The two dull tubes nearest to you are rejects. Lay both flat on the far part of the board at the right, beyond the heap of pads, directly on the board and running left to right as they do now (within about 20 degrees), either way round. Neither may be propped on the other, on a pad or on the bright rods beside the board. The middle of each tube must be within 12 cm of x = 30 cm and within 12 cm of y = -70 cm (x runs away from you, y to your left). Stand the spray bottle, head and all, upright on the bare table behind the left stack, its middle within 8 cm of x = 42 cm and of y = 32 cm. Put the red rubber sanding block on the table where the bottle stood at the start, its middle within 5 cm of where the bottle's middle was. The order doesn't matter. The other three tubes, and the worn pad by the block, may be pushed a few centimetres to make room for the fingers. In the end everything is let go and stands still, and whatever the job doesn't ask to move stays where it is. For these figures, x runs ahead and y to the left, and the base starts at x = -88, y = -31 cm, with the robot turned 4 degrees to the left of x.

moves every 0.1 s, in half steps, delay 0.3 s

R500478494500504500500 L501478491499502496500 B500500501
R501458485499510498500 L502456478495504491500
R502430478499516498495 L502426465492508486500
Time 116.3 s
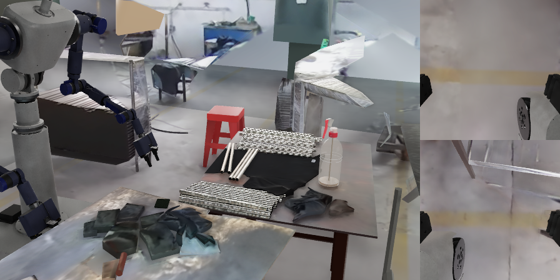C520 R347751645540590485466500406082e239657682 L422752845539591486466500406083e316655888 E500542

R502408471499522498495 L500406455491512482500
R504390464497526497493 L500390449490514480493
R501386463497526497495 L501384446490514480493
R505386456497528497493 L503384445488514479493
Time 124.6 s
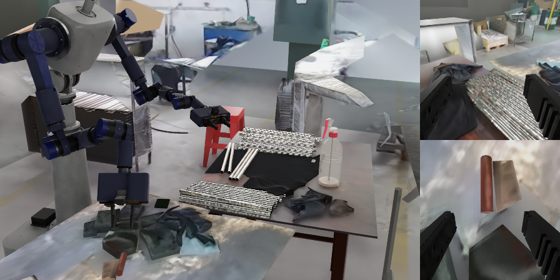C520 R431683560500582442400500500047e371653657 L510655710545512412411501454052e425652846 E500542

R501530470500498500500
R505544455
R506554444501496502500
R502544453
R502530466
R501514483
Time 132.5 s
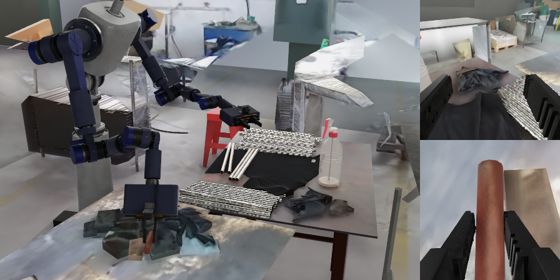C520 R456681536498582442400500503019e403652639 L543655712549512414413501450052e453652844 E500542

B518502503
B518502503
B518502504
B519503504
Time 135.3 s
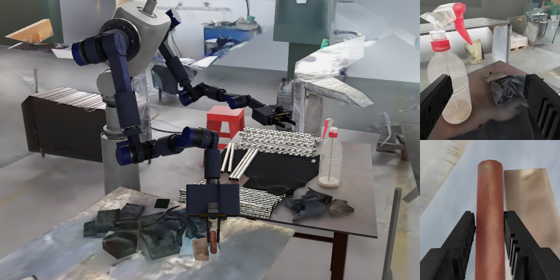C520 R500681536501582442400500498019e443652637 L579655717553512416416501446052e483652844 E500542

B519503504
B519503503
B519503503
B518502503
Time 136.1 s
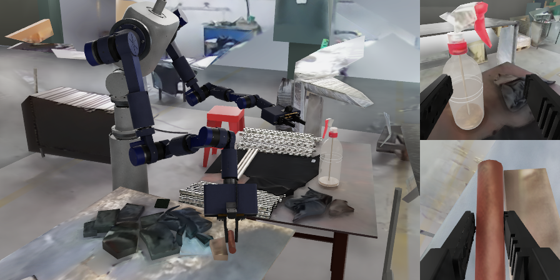C520 R513681536502582442400500497019e454652636 L589655718554512417416501445052e491652844 E500542

B519503503
B519503503
B519503504
B518502504
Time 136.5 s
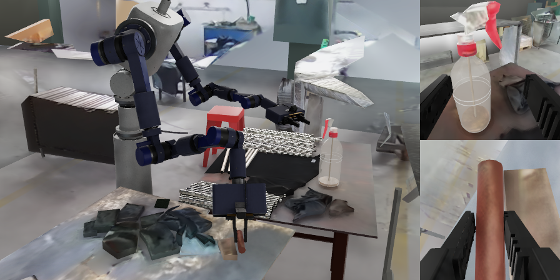C520 R519681537502582442400500496019e460652636 L594655719555512417417501445052e495652844 E500542

B518502504
B518502503
B518502503
B518503503
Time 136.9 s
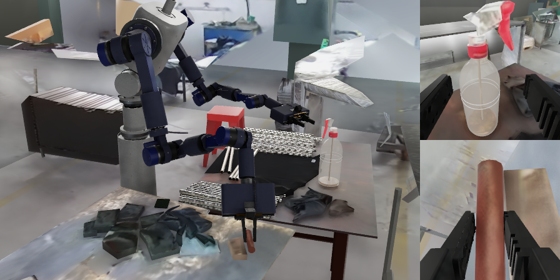C520 R526681537502582442400500495019e465652636 L600655720556512418417501444052e500652845 E500542

B514502503
B509502502
hold
hold
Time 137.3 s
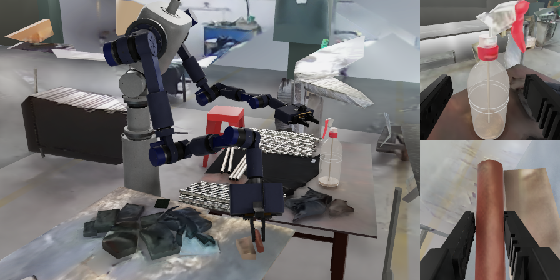C520 R531681537503582442400500495019e470652636 L604655721556512418417501444052e503652845 E500542

hold
hold
L509504482
L519508466
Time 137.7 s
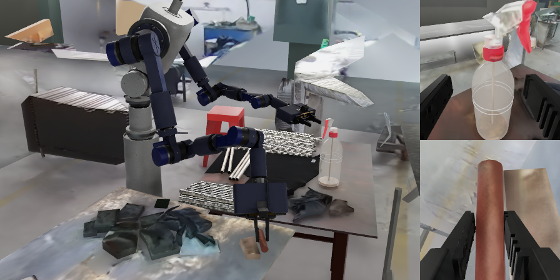C520 R533681538503582442400500495019e472652636 L605655721556512418418501443052e505651844 E500542

L528508449
L534510435
L527504445
L520500462
L509498480
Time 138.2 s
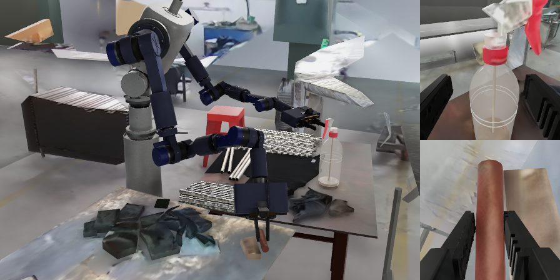C520 R533681538503582442400500494019e472652637 L612658712557513419418500443052e509648837 E500542

L503498493
hold
hold
hold
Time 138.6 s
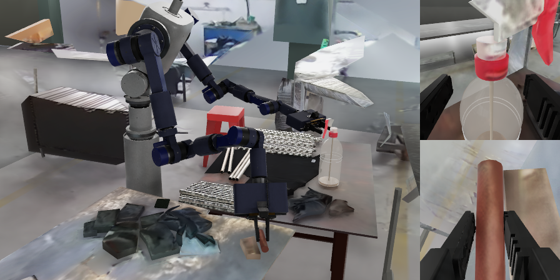C520 R533681538503582442400500495019e472652636 L614658707556512418418501443052e513643830 E500542

L509502484
L519504468
L521504466
L521500466
L517500471
L516498475
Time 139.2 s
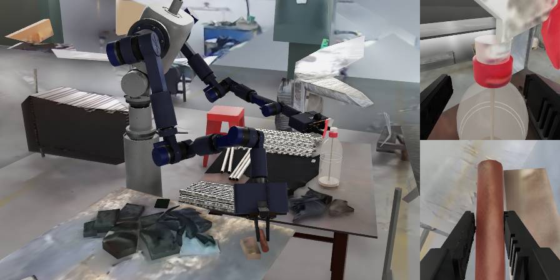C520 R533681538503582442400500494019e472652637 L617659702557512418418500443052e516640825 E500542

L508500486502500500460
L501498496502500500460
L500500498500500500462
L500500500500500500470
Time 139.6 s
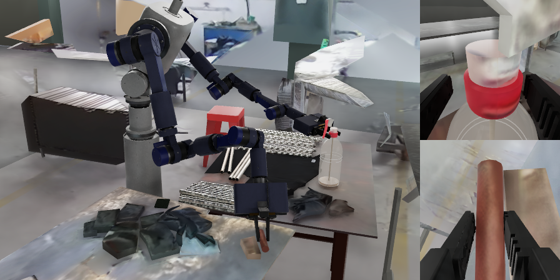C520 R533681538503582442400500494019e472652637 L621660698557513419418501443038e519634820 E500542

L500500500500500500470
L500500500500500500470
L500480500
L500460500
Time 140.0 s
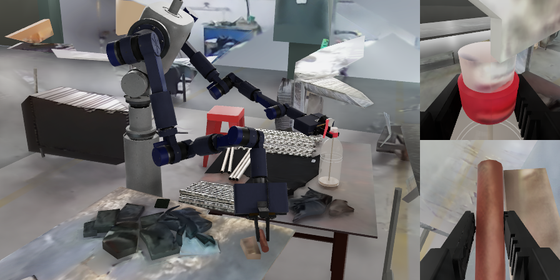C520 R533681538503582442400500494019e472652637 L620659697557513419418501443031e519634819 E500542

L500458500
L500466500
L500480500
L500494500
hold
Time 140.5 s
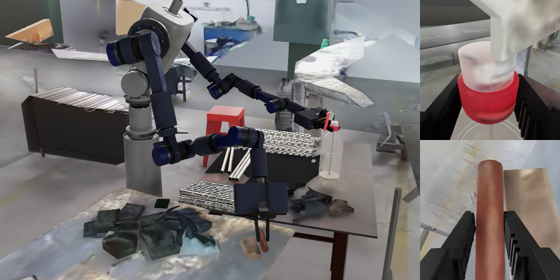C520 R533681538503582442400500494019e472652637 L620651697556513418418500443031e519635820 E500542

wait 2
R512500520500494500490 L509500519500498498490
R521498541500488500490 L517500538500496500490
R536498569500480500490 L529500564500492500490
R548498591500472500490 L539500583500490500490
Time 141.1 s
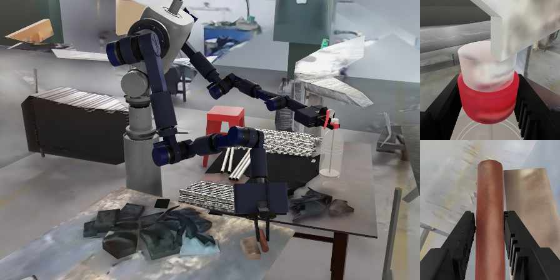C520 R533680538504581442400500494019e471652638 L621650698557512419418501443031e519636822 E500542

R555498604500468500490 L542502592500490500490
R558498612500468500490 L545502598500488500490
R559500616502466500490 L546502600500488500490
R559500616502466500490 L546502600500488500490
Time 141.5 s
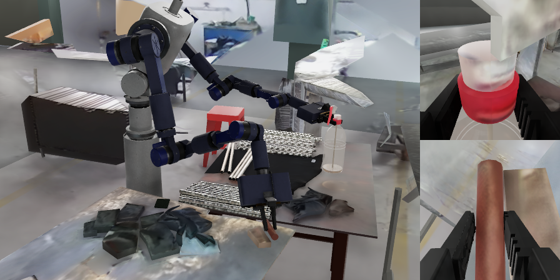C520 R543680556515581443403500474019e469655645 L628650714562512422422501438031e518640830 E500542

R559500618500466500490 L546500602500488500490
R561500617500466500490 L546498600500488500490
R558500614500466500490 L546500600500488500490
R559500618500466500490 L546500600500488500490
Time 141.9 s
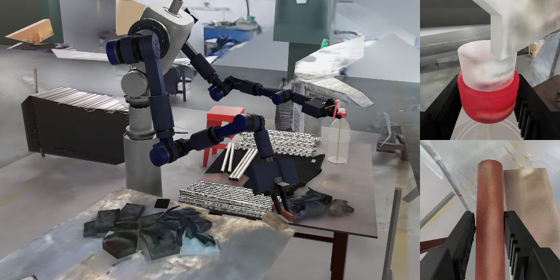C520 R556679582528582450413499451019e466657654 L638649735569512428428501431031e519643842 E500542

R559502616500468500490 L545500598500488500490
R561502615500466500490 L545498598500488500490
R561502617500464500490 L543500598500490500490
R559502618502466500490 L542502592500490500490
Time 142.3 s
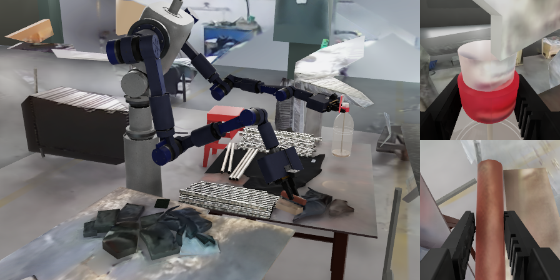C520 R568680607540582458428499430019e465657661 L648649756575512435434501425031e520643852 E500542

R559504618502466500490 L536514577500490500490
R559506616500466500490 L526528556500494500490
R557508616500466498490 L513532528
R556510614500466500490 L503532508
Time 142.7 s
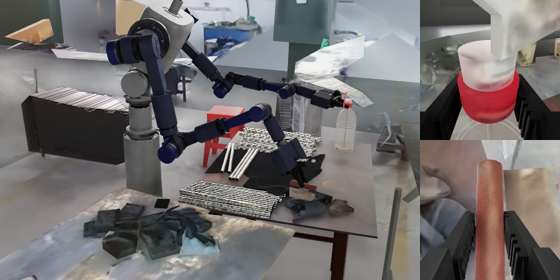C520 R581681632549582470449500414019e467656665 L656651776580512441440501420031e521642861 E500542

R557512618500466500490 L500526502
R557514616500466500490 L500518500
R557516616500466500490 L500510500500500500519
R557514616500468500490 L500504500500500500519
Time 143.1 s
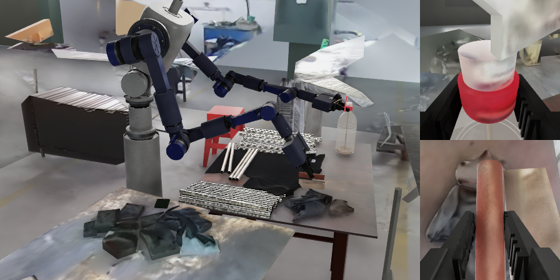C520 R594683657555582484473499404019e472653669 L658658780580513442441502419031e522641863 E500542

R555514616502466500490 L500500500500500500514
R557514616502466500490
R552514603500470500490
R547508597500472498490
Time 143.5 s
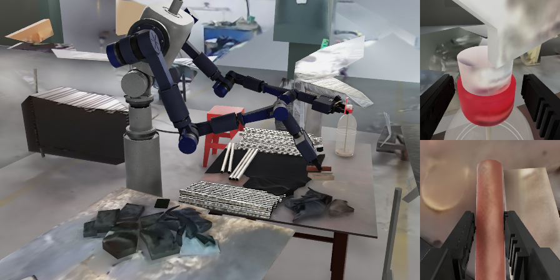C520 R606687682557582499499500400019e480647673 L658659780580512442441502419049e522641863 E500542

R532508568500482500490
R522502547500488500490
R510502523500494500490
R503500506
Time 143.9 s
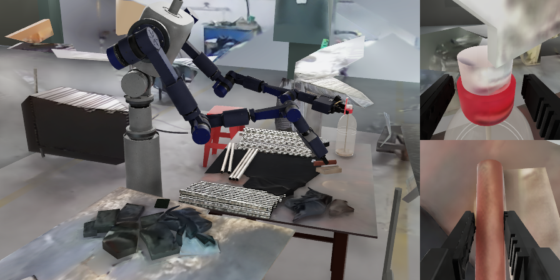C520 R615690702556582510519500402019e488641676 L658659780580512442441502419049e522641863 E500542

hold
hold
hold
hold
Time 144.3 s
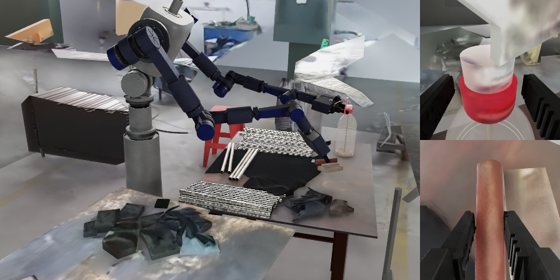C520 R616690705556582512521500402019e491638677 L658659780580512442441502419049e520642864 E500542

R504518501 L484498513
R506536501 L468496524
R508550501 L448496539
R511560502 L432496550
R509544503 L427496557
R504528501 L425496558
R504522501 L428496555
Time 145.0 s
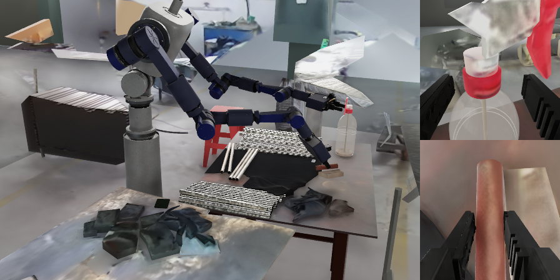C520 R618700705556582512521499402019e492637677 L648656786580512441441501420049e512647871 E500542

R500522500 L432494550
R500512500502500500526 L448498539
R500506500500500500526 L464500527
R500502500500500500519 L484500513
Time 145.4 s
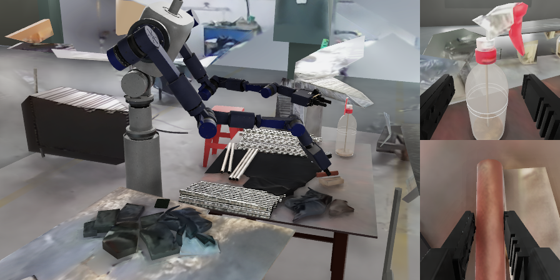C520 R619706705556582512521500402019e493636677 L632654797580512441441501420049e498652881 E500542

L496502503
hold
hold
hold
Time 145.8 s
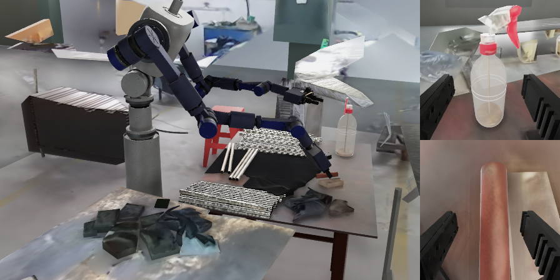C520 R619706706556582513522500402044e493637677 L628654801580512441441501419049e492652886 E500542

R487482498
R477462494
R451446500498494502500
R430432508499490504500
R407462536496474513500
R393490561493460519500
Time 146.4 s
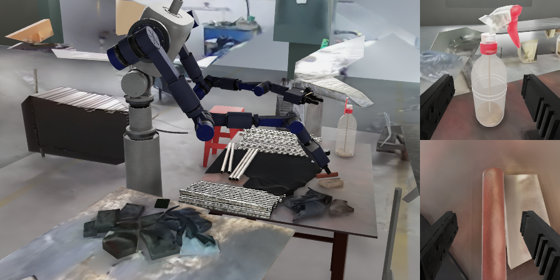C520 R614698706556582513523500403044e488640677 L628654801580512442441501419049e492652886 E500542

R390502569491458520494
R392504571489456520494
R390506571487456520494
R390504571487456516500
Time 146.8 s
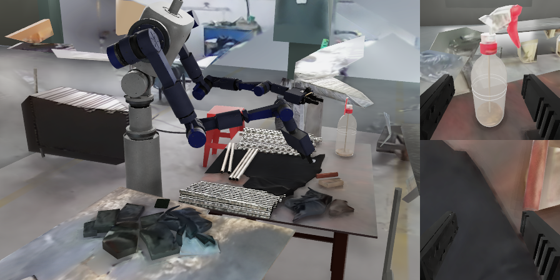C520 R592693716541588522547500412042e481646676 L628654801580512441441501419049e492652886 E500542

R392504571486456515495
R392504571484456515500
R392502571482456513495
R392502571480456512500
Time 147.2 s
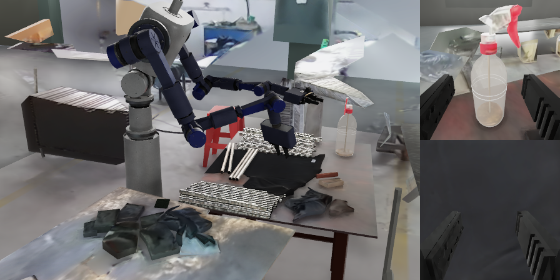C520 R569694731521595522574499432035e478647678 L628654801580512441441501419049e492652886 E500542

R394504571479456510494
R396502570479456510500
R402508565483462507500
R405514561485468505500
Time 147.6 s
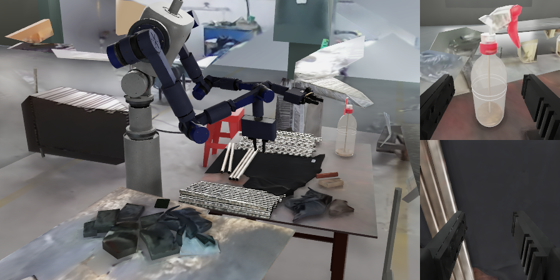C520 R545695747506599513592499461029e476646684 L628654801580512441441501419049e492652886 E500542

R417526549490478502500
R431538538496488501500
R449536525
R465526518
